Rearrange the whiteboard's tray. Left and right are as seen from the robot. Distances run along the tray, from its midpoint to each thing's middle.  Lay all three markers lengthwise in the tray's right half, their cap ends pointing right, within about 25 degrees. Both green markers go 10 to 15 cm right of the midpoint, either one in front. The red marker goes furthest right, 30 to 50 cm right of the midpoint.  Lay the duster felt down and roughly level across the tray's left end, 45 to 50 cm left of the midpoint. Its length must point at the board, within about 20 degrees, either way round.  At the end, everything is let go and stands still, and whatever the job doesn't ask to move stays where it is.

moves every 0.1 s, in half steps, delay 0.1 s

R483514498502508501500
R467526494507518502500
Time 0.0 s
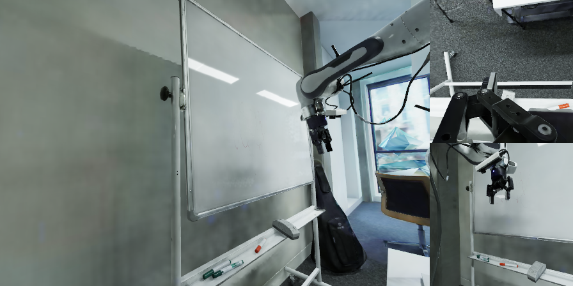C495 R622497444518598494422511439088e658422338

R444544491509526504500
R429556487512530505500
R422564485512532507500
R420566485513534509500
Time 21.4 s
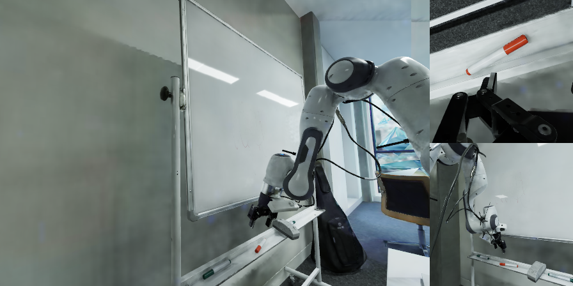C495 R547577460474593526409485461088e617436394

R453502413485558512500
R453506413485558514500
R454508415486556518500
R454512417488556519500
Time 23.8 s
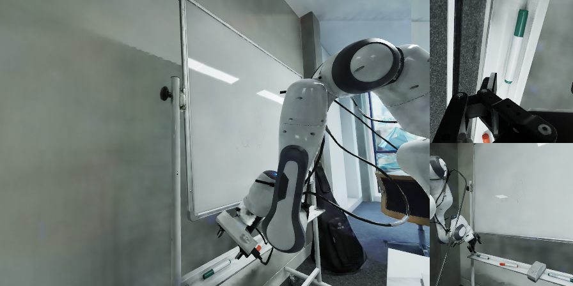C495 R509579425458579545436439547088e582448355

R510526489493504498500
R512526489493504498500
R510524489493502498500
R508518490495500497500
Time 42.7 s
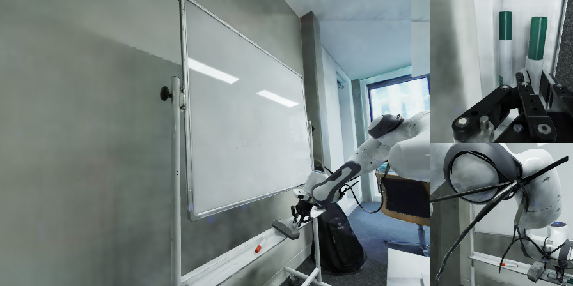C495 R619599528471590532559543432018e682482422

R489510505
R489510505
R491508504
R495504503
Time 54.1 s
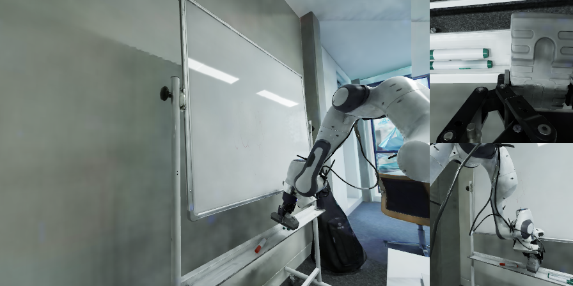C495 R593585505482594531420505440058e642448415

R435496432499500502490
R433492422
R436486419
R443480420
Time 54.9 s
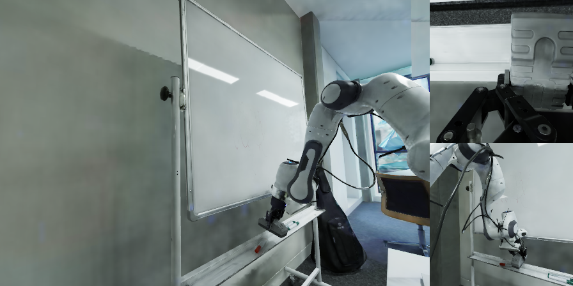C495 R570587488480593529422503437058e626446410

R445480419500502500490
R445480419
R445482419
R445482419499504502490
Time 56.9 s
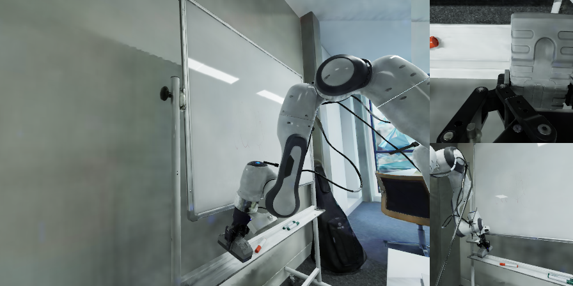C495 R516583436474593527426499432058e593442379

R445508444497504497490
R462510464497504497490
R474530478497504497490
R484544485499506496490
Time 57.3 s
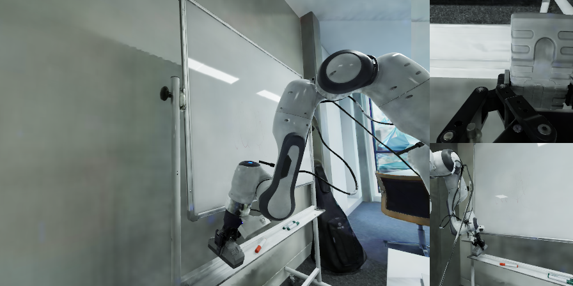C495 R507583427474593526427499432058e590444374

R489548488499506496490
R492550492
R493544498
R495538505
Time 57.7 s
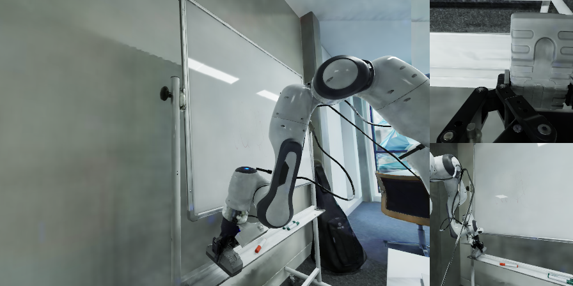C495 R506589425475593526427500432058e586447374

R498532507
R500524506
R499522504
R497522503
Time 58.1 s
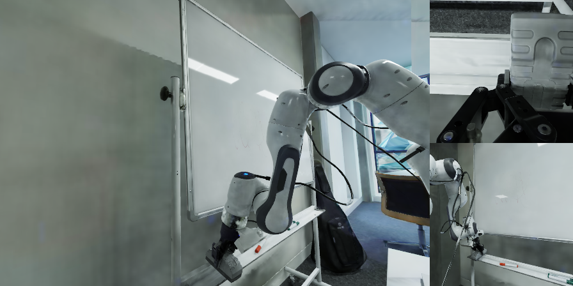C495 R505593426476593526427500432058e583450374

R496522501498502500490
R496524501
R498518500
R498514500
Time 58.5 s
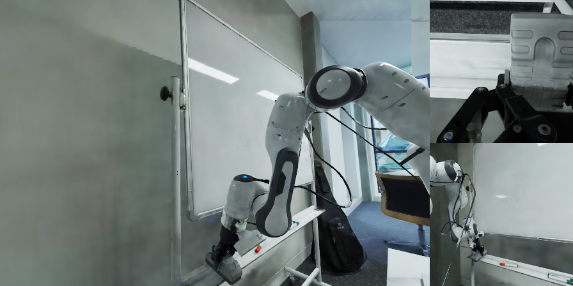C495 R505595426476593527427501432058e582452375

R500508500
R500506500
R502506500
R502506500
R501506498
R501506498
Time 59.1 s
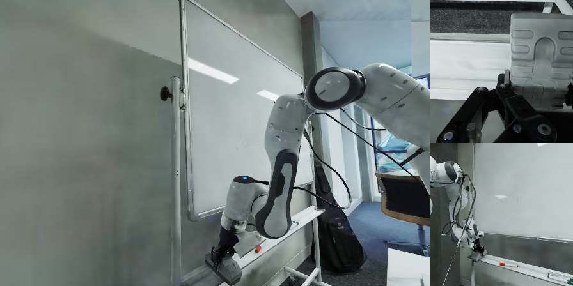C495 R504596426476593527427500432058e582453375

R503506497
R503506497
R503506497
R503506497
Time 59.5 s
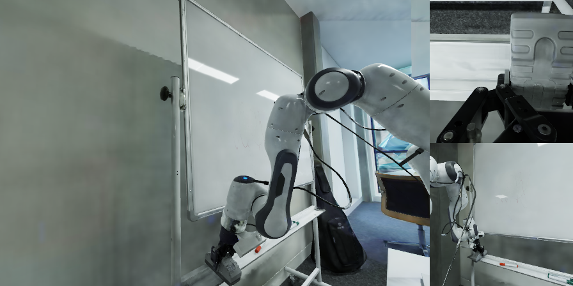C495 R504596426475593526426499433058e582453375

R503506497
R503504497500500500530
R503504497500500500530
R508482492500500500530
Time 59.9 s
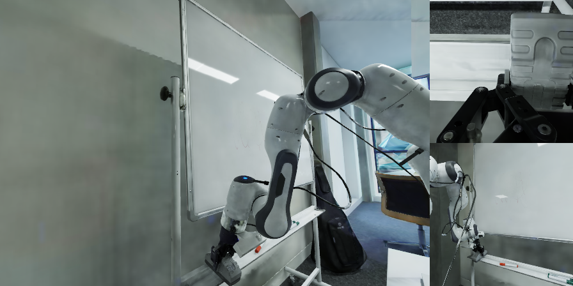C495 R505596426475593526426499433062e582453375

R511456487502500500522
R516422483500504502513
R525396477499510504500
R548400496495522505500
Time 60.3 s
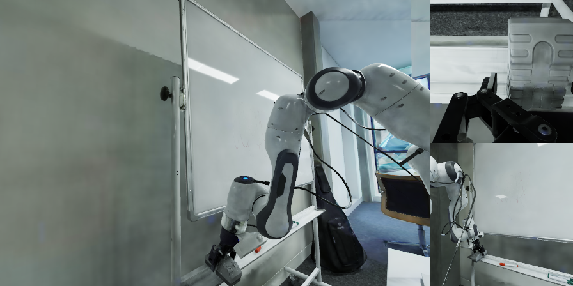C495 R505595425475593526425498434088e583452375

R572414517492534508500
R588442540490544509500
R594464555488548509500
R591476559488550511500
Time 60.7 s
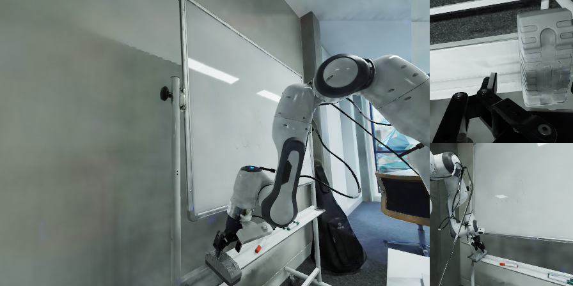C495 R512587428475593526416493446088e589445375

R585480559487550516500
R581480558489546515500
R578476557489542515500
R576474555489538513500
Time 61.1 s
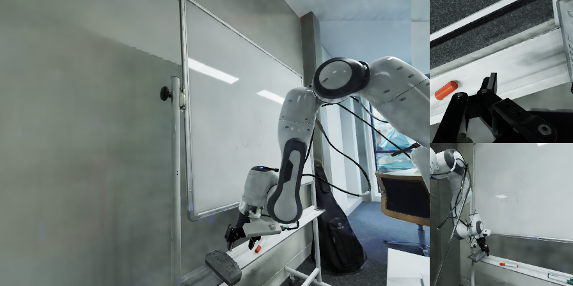C495 R524589439477594527406486468088e592444380

R573472554489542515500
R573470554489544515500
R573468554490548517500
R573468554488548517500
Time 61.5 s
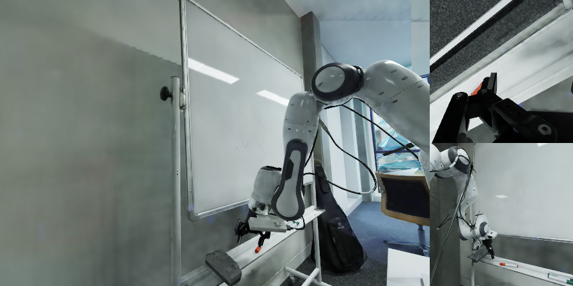C495 R535590449477594526403479490088e598444388

R575468553488548517500
R578466555487548516500
R578464557487550516500
R575464553487548516500
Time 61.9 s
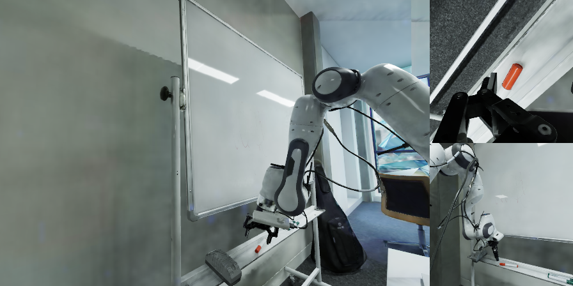C495 R545589458476593526405471515088e605443395

R556466533491534513500
R550464527490530511500
R544464520490528511500
R542464518492526508500
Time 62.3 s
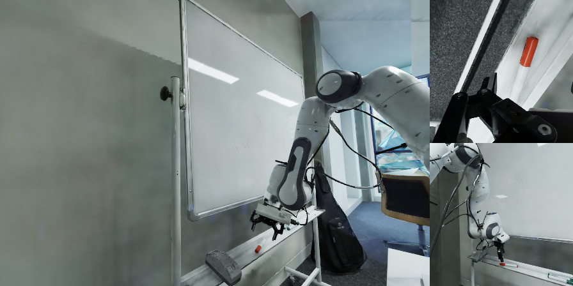C495 R553588466474593526412466534088e614443401

R543466516491524506500
R540466511491520506500
R534466504491518504500
R531466500491516504500
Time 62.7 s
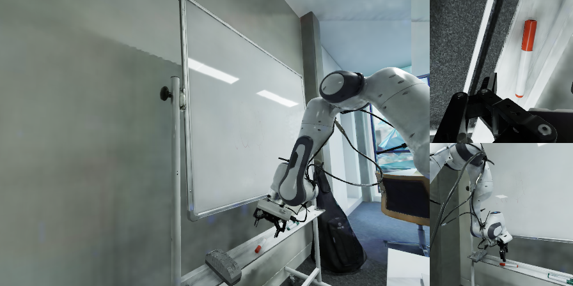C495 R557586470471592525419462544088e620442404

R531468498490516502500
R530468497490514502500
R530468497492514500500
R530472495494512500500
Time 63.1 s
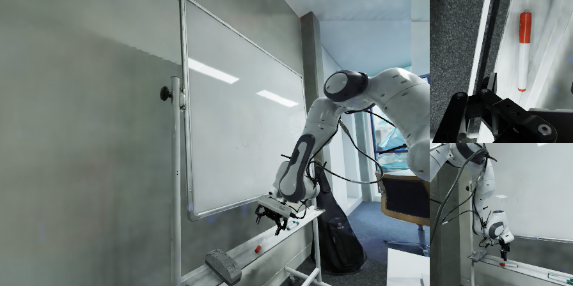C495 R559584472468592524424460551088e625442406

R524476490495508497500
R519478487495504497500
R519480485497502495500
R519480485497502495500
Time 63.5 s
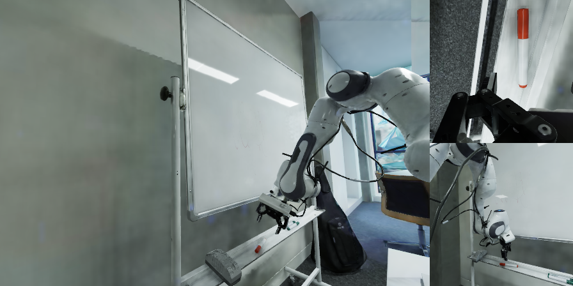C495 R560583473467592524426460554088e628441406

R519482487497502495500
R515482488
R513484493
R507490496
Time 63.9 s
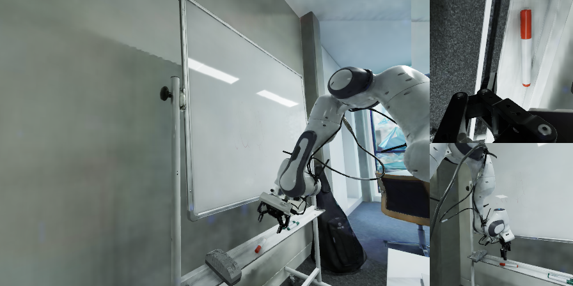C495 R562582471469592522427462556088e628440404

R504496499
hold
R499504502
R497506505
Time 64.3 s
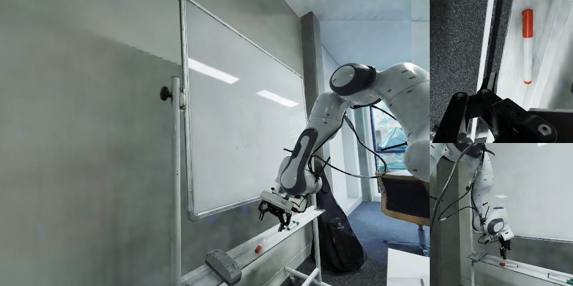C495 R563580471470593522426463556088e628438402

R497504505
R497504505
R497504503
R495504503
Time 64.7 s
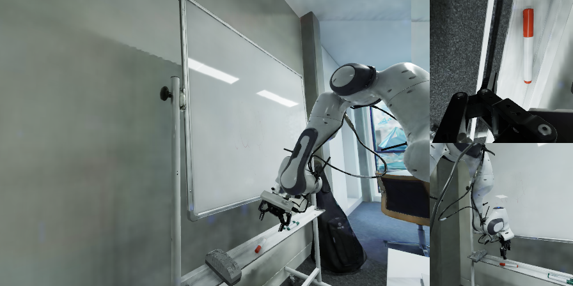C495 R563580471470593522426462556088e629438402

R495506503
R495506503
R497504503
R495504505
R495502505
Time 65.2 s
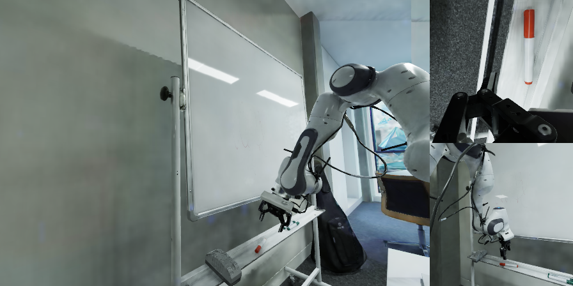C495 R563581470470593522426463556088e629438403

R497500505
hold
hold
hold
